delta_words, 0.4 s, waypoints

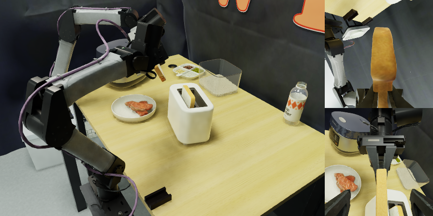R -48 338 863, -1 27 96, 89 -43 13, 65. L -29 393 935, 30 39 -87, 90 -42 12, 7. Camera 697, 0 54 84, 100 0 0

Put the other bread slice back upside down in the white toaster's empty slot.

R right 0 tipaway 0 open 1 L left 1 up 3 tipaway 0 close 3
